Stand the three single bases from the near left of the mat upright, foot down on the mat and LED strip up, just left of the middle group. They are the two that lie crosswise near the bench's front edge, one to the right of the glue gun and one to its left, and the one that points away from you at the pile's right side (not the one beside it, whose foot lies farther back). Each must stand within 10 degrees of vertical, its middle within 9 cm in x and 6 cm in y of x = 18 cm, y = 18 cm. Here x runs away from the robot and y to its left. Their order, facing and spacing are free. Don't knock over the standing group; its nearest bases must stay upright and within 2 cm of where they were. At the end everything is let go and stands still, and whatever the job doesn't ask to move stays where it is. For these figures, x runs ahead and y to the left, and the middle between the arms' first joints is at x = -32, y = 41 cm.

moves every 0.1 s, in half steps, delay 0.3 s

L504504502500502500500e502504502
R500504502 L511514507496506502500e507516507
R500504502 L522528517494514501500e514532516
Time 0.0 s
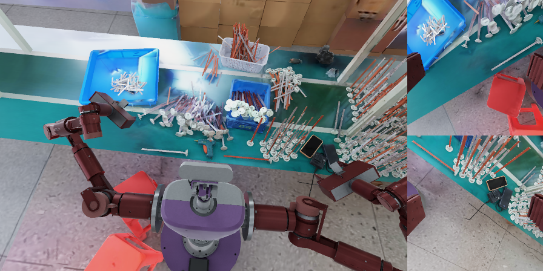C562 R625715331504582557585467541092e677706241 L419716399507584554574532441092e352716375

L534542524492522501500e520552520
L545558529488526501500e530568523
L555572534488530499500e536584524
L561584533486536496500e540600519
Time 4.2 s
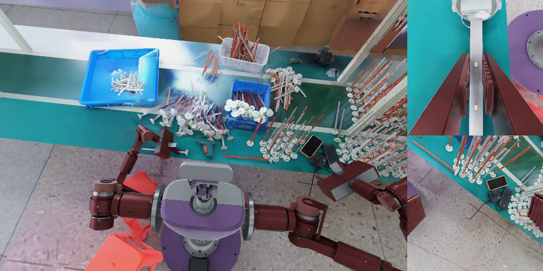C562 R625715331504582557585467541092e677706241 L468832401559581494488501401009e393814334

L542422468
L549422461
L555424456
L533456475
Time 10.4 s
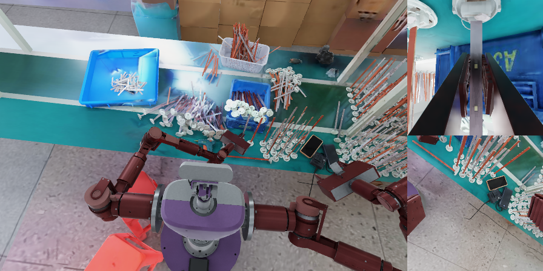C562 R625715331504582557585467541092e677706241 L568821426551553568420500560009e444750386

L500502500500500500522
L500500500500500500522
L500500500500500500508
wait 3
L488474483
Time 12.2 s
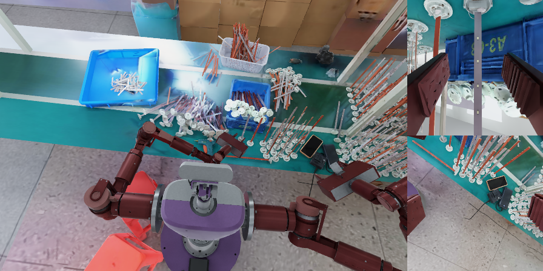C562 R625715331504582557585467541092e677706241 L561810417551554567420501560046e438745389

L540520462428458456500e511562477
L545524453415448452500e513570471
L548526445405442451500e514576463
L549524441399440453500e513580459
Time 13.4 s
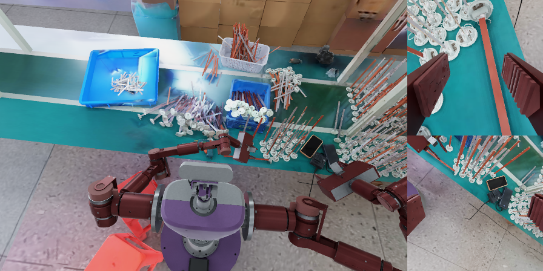C562 R625715331504582557585467541092e677706241 L584819392570571499477522405046e444781370

hold
hold
hold
hold
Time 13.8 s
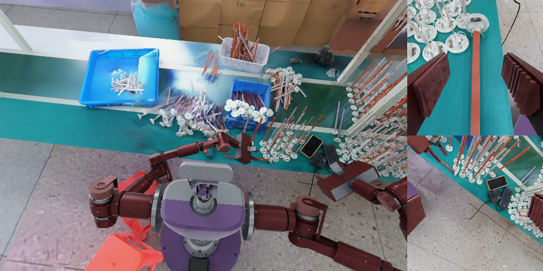C562 R625715331504582557585467541092e677706241 L586819390575566492488501401046e444786366

L500512500500500500495
L500524500500500500495
L500518500
L500518500500500500493e488486519
L500524500500502500494e487482523
L498526502500502500493
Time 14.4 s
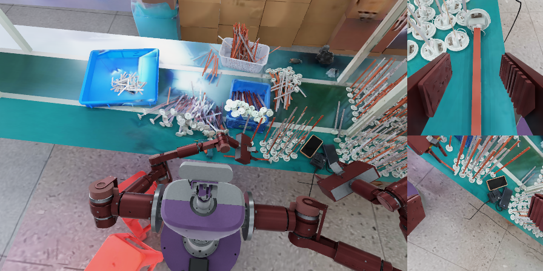C562 R625715331504582557585467541092e677706241 L586821390575566492488501401042e444786365

L500524500500500500494
L500522500
L500522500e493490511
L500512500500500500468e492486515
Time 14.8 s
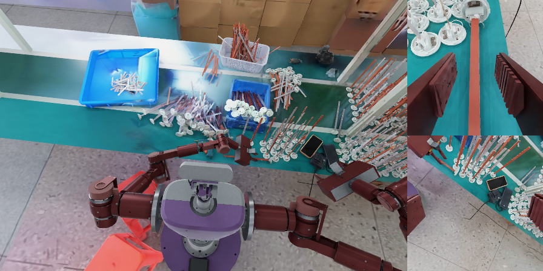C562 R625715331504582557585467541092e677706241 L587826389575566491487501401033e443785367

L498502504500500500468
L500500502500500500491
L500500500500500500492
L500500500500500500492
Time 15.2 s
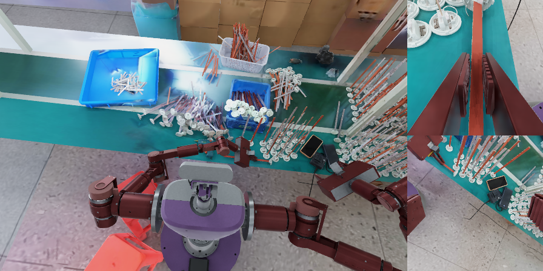C562 R625715331504582557585467541092e677706241 L586830388575566490487501401010e442784368

L490470497
L481440490
L469432487
L464432484e456478533
L479460492535530496492e470464537
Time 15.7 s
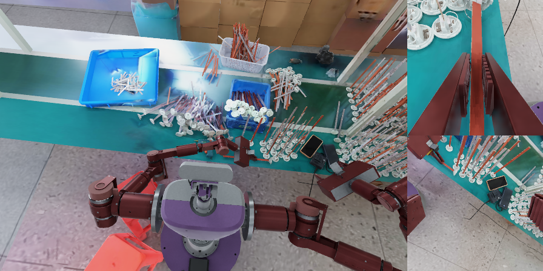C562 R625715331504582557585467541092e677706241 L585826388575566490487500401009e440783370

L494492503571562492492
L500498504578566490492
L500500500576566490492
L498500500541536494492
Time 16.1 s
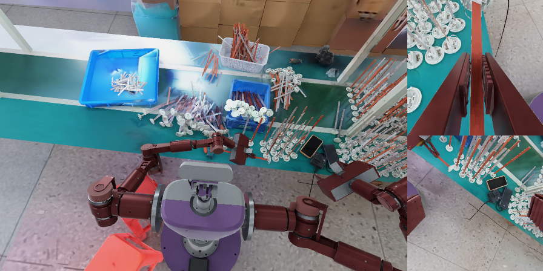C562 R625715331504582557585467541092e677706241 L580815386575566491471521407009e434778376

L500498502506504501492
hold
hold
hold
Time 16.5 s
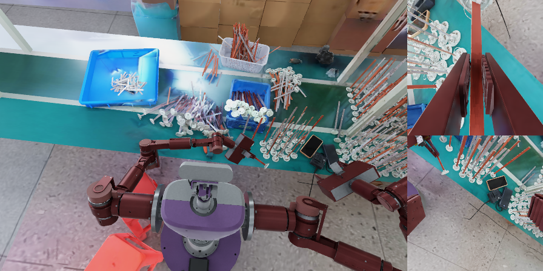C562 R625715331504582557585467541092e677706241 L580815386575565491445555438009e432773380

hold
L502498498506504501492e504492504
L513486495526518503492e514464516
L525476495552532506492e533428528
L531470495574544508492e545396533
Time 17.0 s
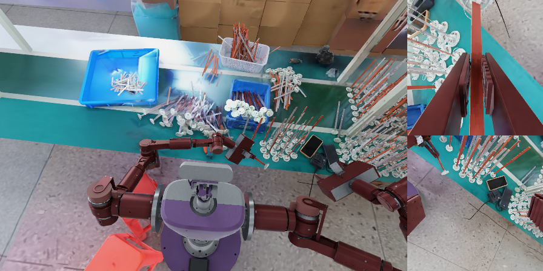C562 R625715331504582557585467541092e677706241 L580815386575566491444555438009e433773380

L528474499589556516492e555372528
L517480512596560521492e561356517
L505486529598562525492e558350504
L491494547595560531492e558354488
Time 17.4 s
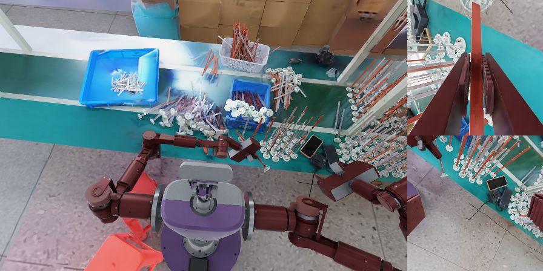C562 R625715331504582557585467541092e677706241 L584811385569572502429569485009e440755385

L481494560587552534492e551370477
L477492564573544532492e543392471
L478490558555532526492e531418473
L484492538532518516492e518452482
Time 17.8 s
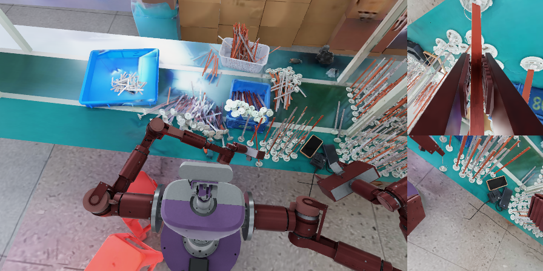C562 R625715331504582557585467541092e677706241 L584810392560576526429536560009e452726385

L494496513511508505492e507482493
L500500504
hold
hold
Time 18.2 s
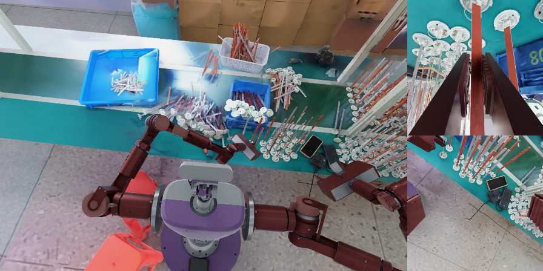C562 R625715331504582557585467541092e677706241 L580809402555574540441501580009e458711381

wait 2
L500502500
L500506500e491528511
L500506500e489538513
L498508498
L500506500
L500504500
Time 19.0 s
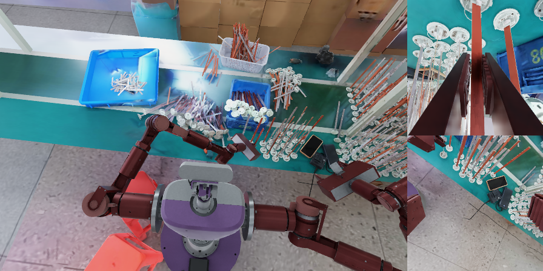C562 R625715331504582557585467541092e677706241 L580809401555573540442499581009e457713382

L500504500e491532509
L500506500e489540511
L500508500
L500506500
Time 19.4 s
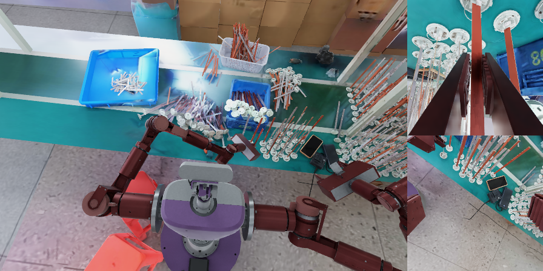C562 R625715331504582557585467541092e677706241 L580810402555573540442499581009e456716383

L500504500
L500504500e491530505
L500504500e491536507
L498508500
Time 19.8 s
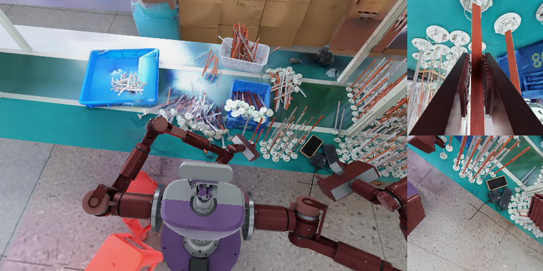C562 R625715331504582557585467541092e677706241 L581811402555573540442500581009e455720384

L500500500
L500500500
hold
hold
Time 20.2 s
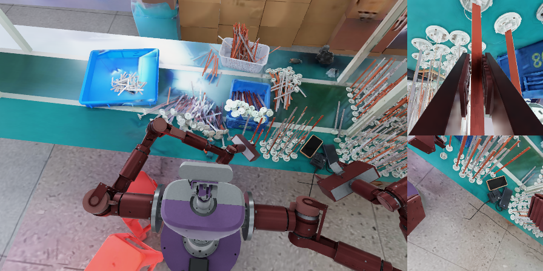C562 R625715331504582557585467541092e677706241 L581811402555573540442499581009e454725385

L500500500500500500522
L500500500500500500522
L500500500500500500509
hold
hold
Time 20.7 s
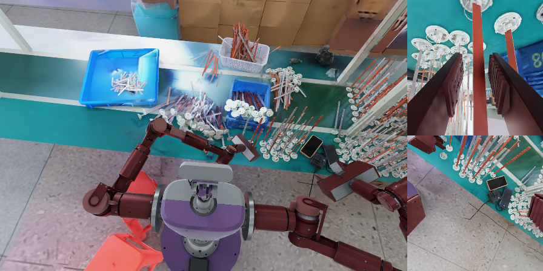C562 R625715331504582557585467541092e677706241 L581811402555573540442499581026e453725385

hold
L486474482
L471448467
L468438458500500500507
L467438452500500500507
L466436442502500500510e475476509
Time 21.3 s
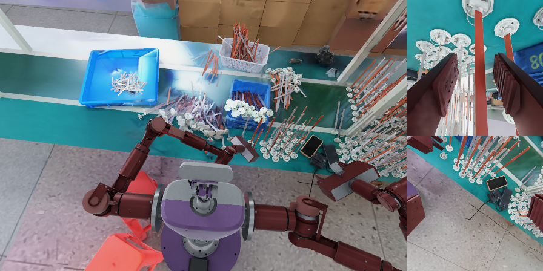C562 R625715331504582557585467541092e677706241 L578809399555574539442500581030e452723385

L465438438502500500509e479480506
L480466462474466481500
L497490494448432462500
L500502500442424459500
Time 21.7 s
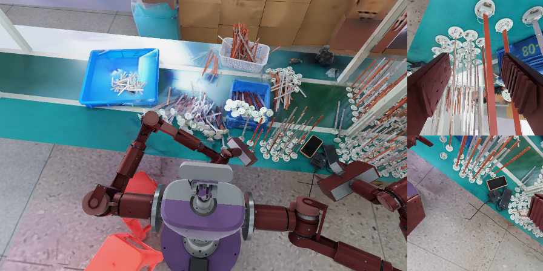C562 R625715331504582557585467541092e677706241 L572797389555573540441499581043e447716387

L500504498444424460500
L500504498444424458500
L500504498442426457500
L500502498442424457500
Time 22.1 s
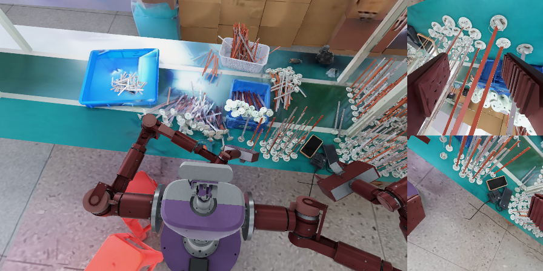C562 R625715331504582557585467541092e677706241 L570792384555573540419536545046e444726389

L500502496442424459500
L500504496468460478500
L500504498494494495500e500500500
Le500488504
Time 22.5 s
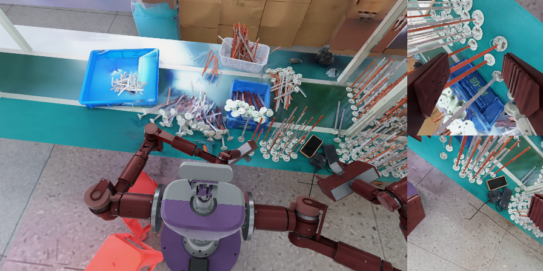C562 R625715331504582557585467541092e677706241 L570791385555573541436568464046e443746387

hold
hold
hold
L498502502498498500500e502496500
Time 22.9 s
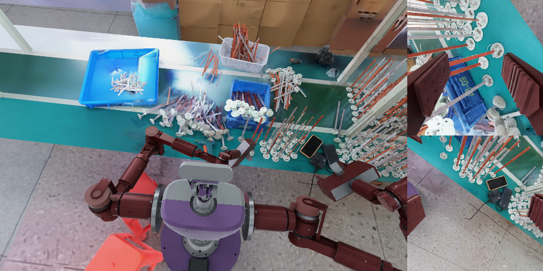C562 R625715331504582557585467541092e677706241 L570792385555573541445568452046e443750386

L495508508494492501500e504496500
L492516517490482501500e506496499
L489524527484474498500e504496498
L484530532478468500500e504496500
L478536538474458499500e506494499
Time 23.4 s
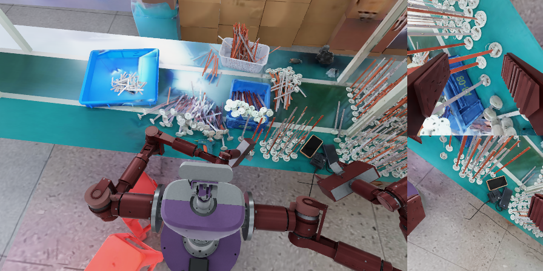C562 R625715331504582557585467541092e677706241 L569793386553574540447567447046e444750386

L476538540470452497500e508492499
L471540541470448497500e508492499
L467542541468442498500e510492497
L465540540468436498500e512490497
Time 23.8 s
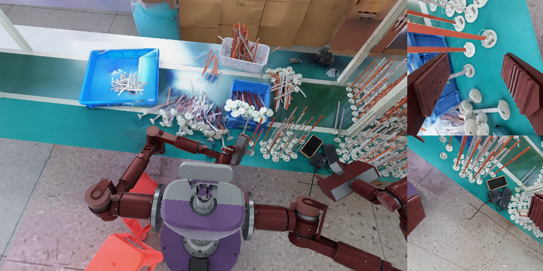C562 R625715331504582557585467541092e677706241 L566800393543581540467555424046e445749385

L464538538468432497500e510490497
L462536536468430497500e508492499
L460534532470428497500e508490499
L461530528472428497500e508490499
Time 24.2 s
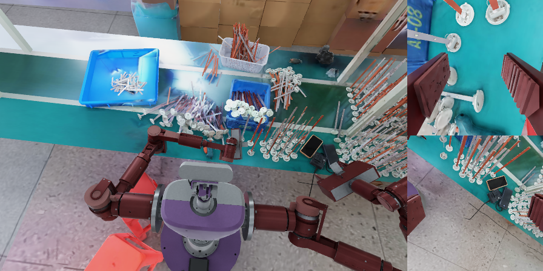C562 R625715331504582557585467541092e677706241 L558809402527590535509534406046e447747385

L463524524474428497500e510490497
L466520520476428499500e510490497
L468516517478432500500e510492497
L472512513480436498500e506492499
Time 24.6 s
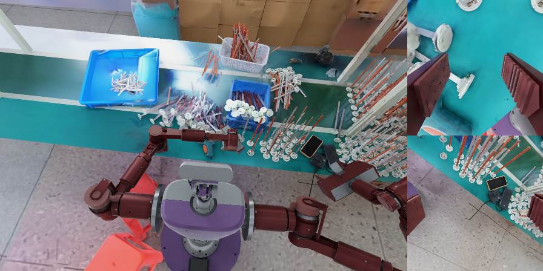C562 R625715331504582557585467541092e677706241 L550816409513596524560512421046e449745385

L477510510482438500500e506492499
L479508506484444500500e508492497
L483504506486452500500e504494498
L485502504488458501500e506494499
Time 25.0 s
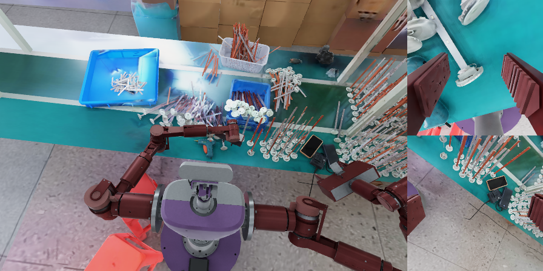C562 R625715331504582557585467541092e677706241 L543820412504599512592501460046e451744384

L490500503490466501500e504496498
L494500503494476501500e504496498
L498500502496486500500e502498500
Le498500502
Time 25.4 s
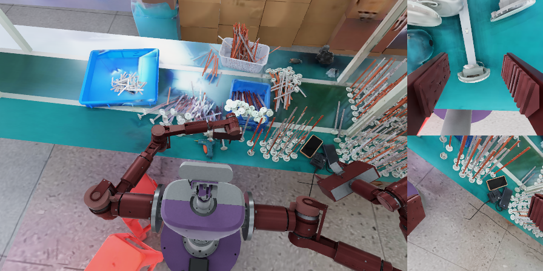C562 R625715331504582557585467541092e677706241 L539821413500600502600500495046e452742384

hold
hold
hold
hold
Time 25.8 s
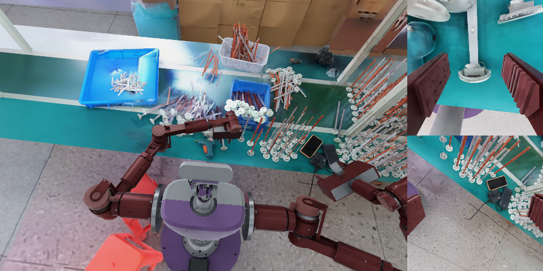C562 R625715331504582557585467541092e677706241 L538821414500600500600500503046e453742383

L500510502500498500495
L498522504500498500495
L498518502
L498520502500498500494
L497524506500496500494
L500516504
L500516504500498500494e502494500
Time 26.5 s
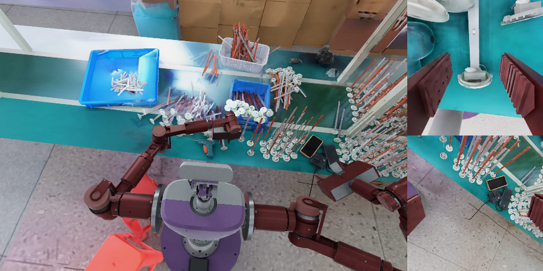C562 R625715331504582557585467541092e677706241 L538824414500600500600500505040e453743383

L498522504500498500494e502496500
L498520504
L500522500
L500512498500500500468
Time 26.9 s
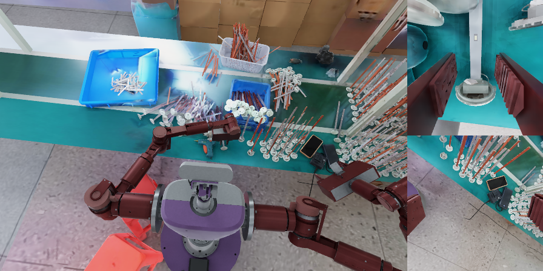C562 R625715331504582557585467541092e677706241 L538829415500600500600500507032e453745383

L500502500500500500469
L500500502500500500491
L500500500500500500492
L500500500500500500492
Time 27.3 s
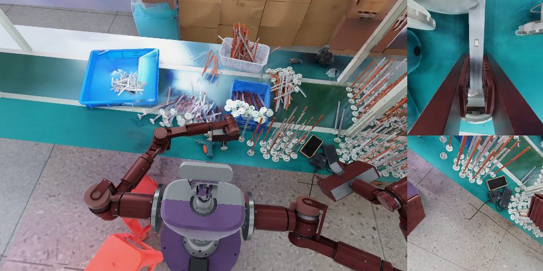C562 R625715331504582557585467541092e677706241 L538832415500600500600500507009e454745382

L501498490
L502494480
L500496478
L501500472
L501500472
L503500472
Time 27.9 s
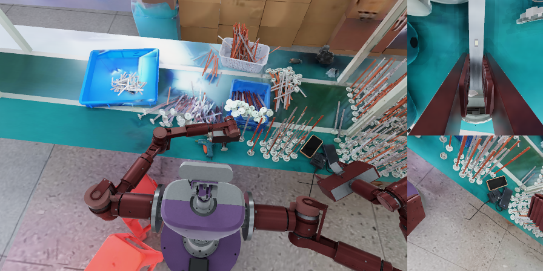C562 R625715331504582557585467541092e677706241 L538832413500600500600500507009e453746383

L503500474e495488506
L500500484e497486506
L500498484
L503500474
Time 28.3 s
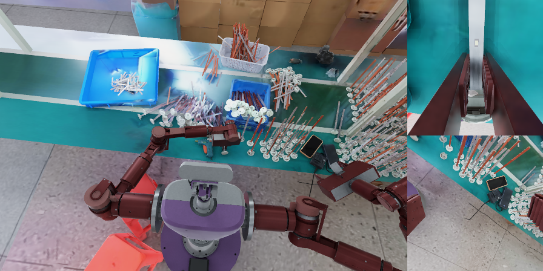C562 R625715331504582557585467541092e677706241 L538832407500600500600500507009e451745383

L503500472
L501500474
L501500474
L502500482
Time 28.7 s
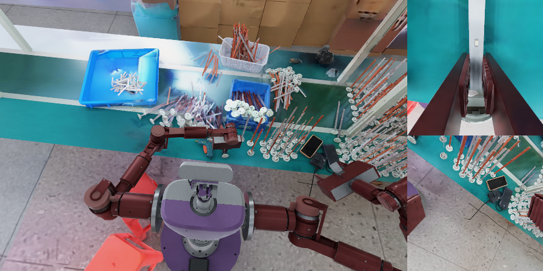C562 R625715331504582557585467541092e677706241 L539832402500600500600500507009e450744384

L502500482
L503500476
L503500472
L501500472
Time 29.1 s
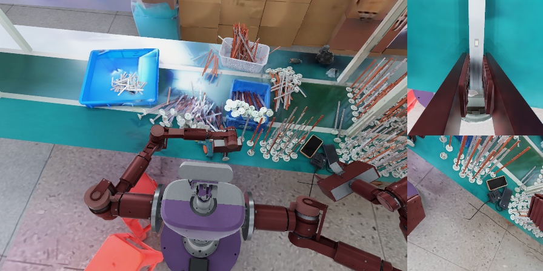C562 R625715331504582557585467541092e677706241 L539831397500600500600500507009e450744384

L501500474
L502500484
L502500482
L503500474
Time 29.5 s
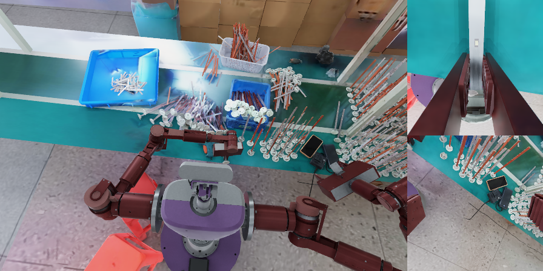C562 R625715331504582557585467541092e677706241 L540831391500600500600500507009e450744385

L501500474
L501500474
L503500472
L502500482
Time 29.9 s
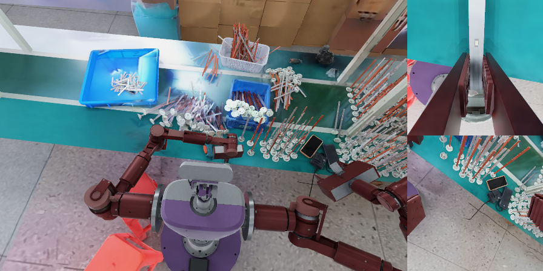C562 R625715331504582557585467541092e677706241 L540831387500600500600500507009e450744385

L500500482
L501500476
L503500472
L503500472
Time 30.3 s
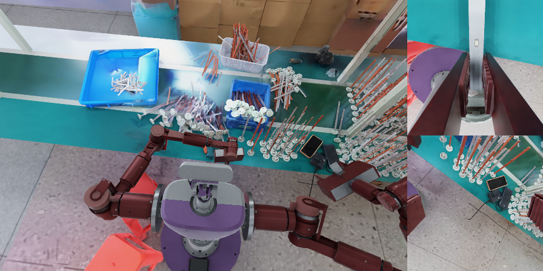C562 R625715331504582557585467541092e677706241 L540831382500600500600500507009e450744384

L503500474
L502500484
L502500482
L501500474
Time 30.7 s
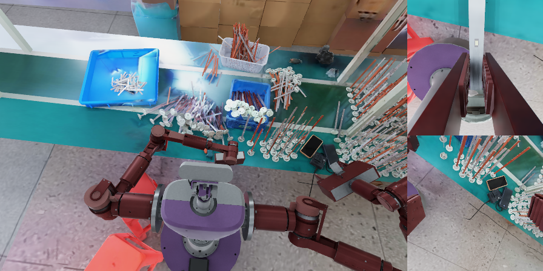C562 R625715331504582557585467541092e677706241 L541831376500600500600500508009e451744384

L501500472
L503500474
L503500472
L502500482
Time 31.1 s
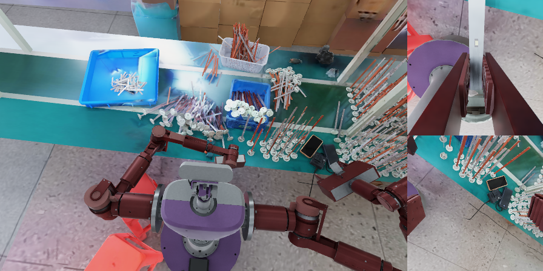C562 R625715331504582557585467541092e677706241 L541831371500600500600500508009e452744384

L500500482
L501500476500500496491
L503500474501500492492
L505498474501500492492
